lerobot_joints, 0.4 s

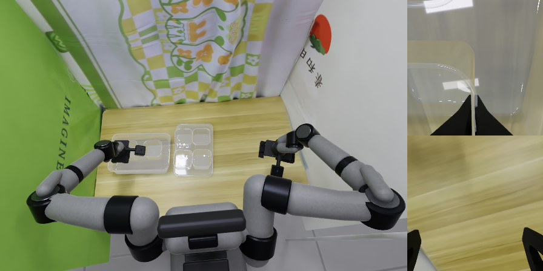R joints -38 107 -48 -133 -41 -46 -46, 267 -310 164, 0 0 -100, 28 96 0, 89. L joints -61 71 -83 -100 -3 15 -51, 359 335 56, -1 0 -100, -100 7 1, 2. Camera -36 -10 1126, 41 -2 -91, -8 -100 -2
{"right_j1.pos": -38.2, "right_j2.pos": 106.7, "right_j3.pos": -48.0, "right_j4.pos": -132.9, "right_j5.pos": -40.9, "right_j6.pos": -45.9, "right_j7.pos": -46.0, "right_grip.pos": 99, "left_j1.pos": -60.7, "left_j2.pos": 71.0, "left_j3.pos": -83.4, "left_j4.pos": -99.9, "left_j5.pos": -3.0, "left_j6.pos": 15.2, "left_j7.pos": -50.6, "left_grip.pos": 2}

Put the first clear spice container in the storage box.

{"right_j1.pos": -38.2, "right_j2.pos": 106.7, "right_j3.pos": -48.0, "right_j4.pos": -132.9, "right_j5.pos": -40.9, "right_j6.pos": -45.9, "right_j7.pos": -46.0, "right_grip.pos": 99, "left_j1.pos": -60.0, "left_j2.pos": 70.4, "left_j3.pos": -83.1, "left_j4.pos": -99.3, "left_j5.pos": -3.2, "left_j6.pos": 15.1, "left_j7.pos": -49.9, "left_grip.pos": 22}
